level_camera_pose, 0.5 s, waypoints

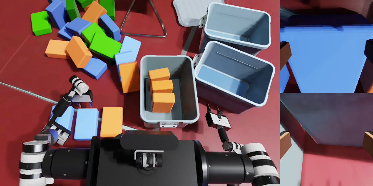R 498 1210 436, -1 36 93, 93 35 -13, 74. L -385 1283 470, 1 98 -21, 100 0 2, 74. Camera 1406, 0 91 41, 100 0 0
R624803359499536593593535487074 L404821367501598479600500502074

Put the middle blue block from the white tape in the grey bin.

L404828365
